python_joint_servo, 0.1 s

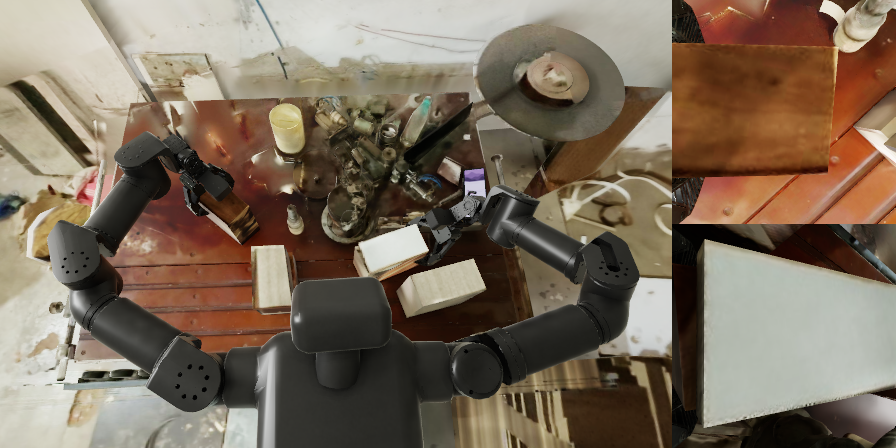R joints 80 -107 -55 -105 -34 -8 58, 335 -218 72, -20 60 -77, 95 31 0, 75. L joints -99 60 -103 -80 7 -23 -82, 481 332 136, -7 -9 -99, -74 67 -1, 82. Camera -10 -4 1156, 38 0 -93, -4 -100 -1
right.servo_j([1.399, -1.861, -0.965, -1.839, -0.600, -0.145, 1.015])
right.gripper.move(0.075)
left.servo_j([-1.719, 1.042, -1.805, -1.396, 0.117, -0.399, -1.428])
left.gripper.move(0.082)

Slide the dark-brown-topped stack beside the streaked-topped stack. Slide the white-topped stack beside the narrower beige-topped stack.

right.servo_j([1.399, -1.847, -0.964, -1.811, -0.601, -0.168, 1.030])
right.gripper.move(0.051)
left.servo_j([-1.721, 1.049, -1.808, -1.412, 0.112, -0.413, -1.438])
left.gripper.move(0.054)
